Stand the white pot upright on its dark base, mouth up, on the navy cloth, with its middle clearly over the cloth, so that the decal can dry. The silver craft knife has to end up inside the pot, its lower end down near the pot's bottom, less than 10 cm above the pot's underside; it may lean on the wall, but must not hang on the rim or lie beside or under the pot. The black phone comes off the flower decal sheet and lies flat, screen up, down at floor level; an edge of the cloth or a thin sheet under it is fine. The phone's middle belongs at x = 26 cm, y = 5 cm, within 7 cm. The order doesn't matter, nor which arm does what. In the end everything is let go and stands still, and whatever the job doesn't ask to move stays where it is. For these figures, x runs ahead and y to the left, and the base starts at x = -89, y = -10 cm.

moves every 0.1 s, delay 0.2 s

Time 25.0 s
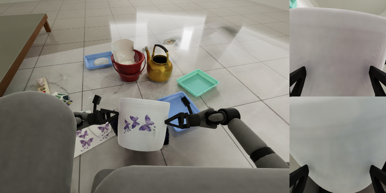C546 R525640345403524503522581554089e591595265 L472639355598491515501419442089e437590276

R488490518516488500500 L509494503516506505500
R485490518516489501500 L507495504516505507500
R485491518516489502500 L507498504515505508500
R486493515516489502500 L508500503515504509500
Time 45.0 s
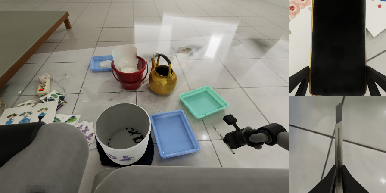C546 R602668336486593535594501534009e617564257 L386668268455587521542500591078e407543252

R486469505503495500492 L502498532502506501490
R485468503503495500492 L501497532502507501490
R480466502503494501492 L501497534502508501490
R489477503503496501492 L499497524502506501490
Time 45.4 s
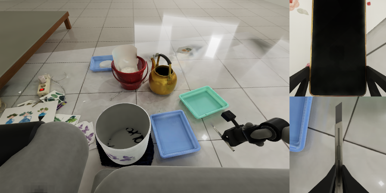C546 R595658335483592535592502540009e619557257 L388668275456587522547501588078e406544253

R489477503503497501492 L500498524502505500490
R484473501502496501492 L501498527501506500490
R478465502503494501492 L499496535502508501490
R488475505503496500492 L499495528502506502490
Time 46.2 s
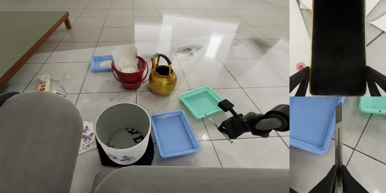C546 R582639335477590538587501550009e621543257 L390668287460588525560504580078e409545256

R483483502502497500492 L501498522502505500490
R474482500501496501492 L501500521500506500490
R464477501502494502492 L503498529501508501490
R476482504503496501492 L503496528502506501490
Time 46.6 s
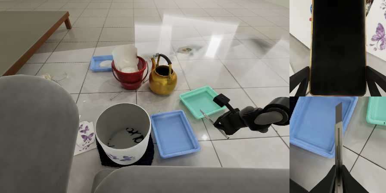C546 R575631335474589538584501555009e621539258 L390666300462587531564500576078e410545261

R475486502502497501492 L502496528502506500490
R470487500501496501492 L502497528501507500490
R459482501501495503492e494509512 L502497532501508501490
R471486503501496502492e495502511 L501495527503505501490
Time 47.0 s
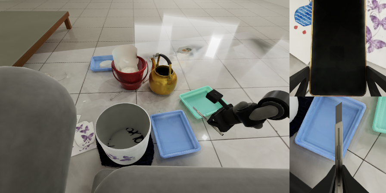C546 R566625335472588538581500559009e621540259 L393667308465588534570500571078e412546264

R473486507503497501492 L504495528503506500490
R472486509503497500492 L505499526501508500490
R460489501501495502492 L503498531501509501490
R471491501501497502492 L503495529503506500490
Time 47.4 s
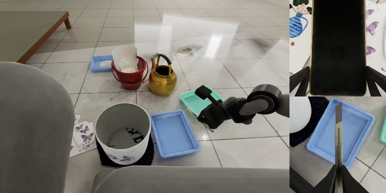C546 R554620336470588537577500563009e619544263 L393666315467587536575501566078e413547267

R471490502501497502492e491504516 L504495529503507500490
R466492500501496501492e487491523 L504497529502509500490
R460488505502496501492 L503496534502509500490
R474485511504498500492 L504495529503506500490e510498516
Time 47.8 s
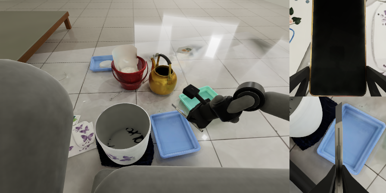C546 R542619333467588534574502567009e615547269 L395667323471588538581501559078e414548270

R475480514505498499492 L507494526502507499490e510496516
R468479516506497499492 L508496527501509499490
R458481515505495500492 L506494536503510500490
R467482513505495500492 L505493529503507500490
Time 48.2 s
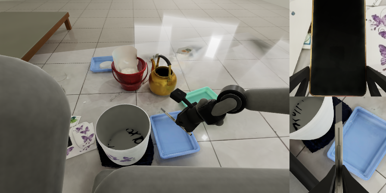C546 R532621332465589531572504569009e606532281 L396669331474588541586502551078e417551275

R469489507503496501492e466475518 L507495525502507499490
R469497500501497499492 L506496526502509500490
R458493504502495500492 L505495531502510500490
R464489505502495502492 L506494525502507499490
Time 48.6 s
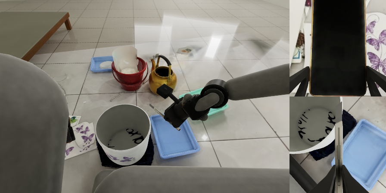C546 R520618334465588532570501572009e591519291 L398669339479588543591501542078e420553278

R471496502501497500492e470489511 L507495524502507499490
R468498503500498500492e462488512 L508497524502509500490e512501514
R456497501501495500492 L507496529502510500490e514502516
R466496500501496501492 L509494525502507500490
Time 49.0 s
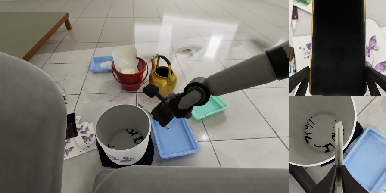C546 R509618335464588531567501574009e579515297 L400670346483588545594501533078e423555282

R471500500500497500492 L511495524502507499490
R467503502500497500492e465499508 L511497523502509500490
R459505500500496499492e459501508 L512497527502509500490
R469502496499496500492 L511497521501507499490
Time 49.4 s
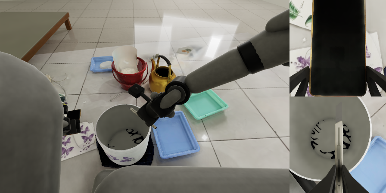C546 R497618335464588530564500577009e567514301 L403670353488587547597501524078e427556286

R474510497498497499492 L514497522501507499490
R474519500497498498492e467511505 L516498523501509500490
R466524498497497498492e459515505 L518498526502510500490
R473514491497496500492 L516497520502507498490
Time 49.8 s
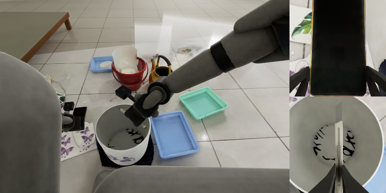C546 R487622337465589529561499579009e556516303 L407671359492587548599501514078e431559290

R485519493497498499492 L518499517501506498490
R496530498496500497492 L518500516501507500490
R497539497496500496492 L521500519501508500490
R493525492496498498492 L519500515501506499490
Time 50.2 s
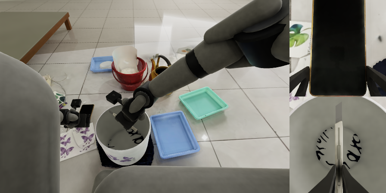C546 R480630337468591526560499580009e546522305 L414672365497587549600501505078e437561293

R492524492496498498492 L520502514501505498490
R495529498497499497492 L519504512501506499490
R497538497496500497492 L520506512500506500490
R495526492496499499492 L516504508500505499490
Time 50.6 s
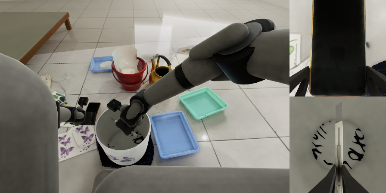C546 R479642337473594522560499580009e541531306 L420673370501587550600501497078e442563296

R493524493496499499492 L518506507500504498490
R494529496496499497492 L515509507500504499490
R495537495496499496492 L514511506500504500490
R493524491497498499492 L516510502499504498490
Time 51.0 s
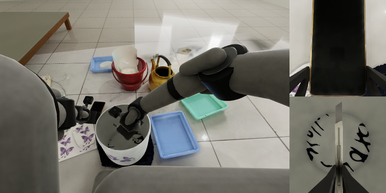C546 R480654337477596518560499580009e537541305 L425675374503586550600501492078e449566299

R491521492497499500492e496526495 L510512500499503499490
R494523497497499498492e494529493 L501512499
R496527495496501498492 L497512499
R494521492496500499492 L499512498
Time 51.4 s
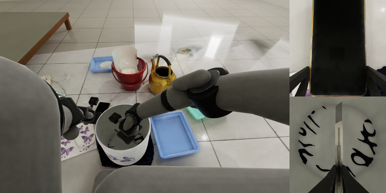C546 R480665337482597516559498581009e533552303 L430680376507587550599500487078e450571300

R490514494497499501492 L500510498
R492512495498499500492 L502509498
R496510496 L504506500
R495505496e498508497 L507503501
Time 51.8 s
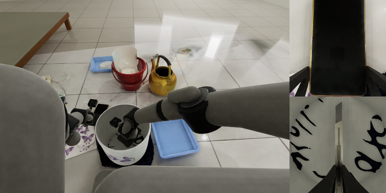C546 R480673336485598513559499581009e530560300 L427684375504587549599502489078e447577296

R494504497498499501492 L506501503
R496506498 L503502503
R499508497498501500492 L503503503
R498508497 L505505501
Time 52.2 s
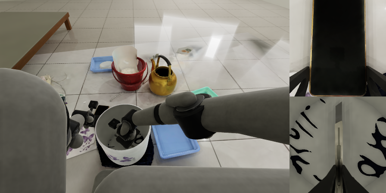C546 R479675336485598512559500581009e528563298 L428686375504587549599502488078e448580294

R494504496498499500492 L505505500
R493501495 L505503499
R494499497 L505502498
R496499499 L503501498
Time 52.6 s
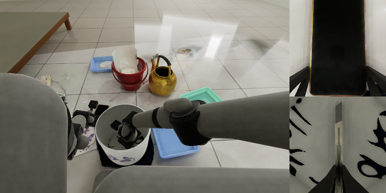C546 R480679336487599510559500580009e525566296 L428687376504586550599502488078e450583293

R497499499 L502500499
R497499498 L502500499
R497499498
R498499499
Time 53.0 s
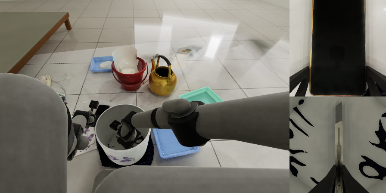C546 R479679336486599510559500581009e525566295 L429687376505587550599501488078e450583293

R498499499
hold
hold
hold
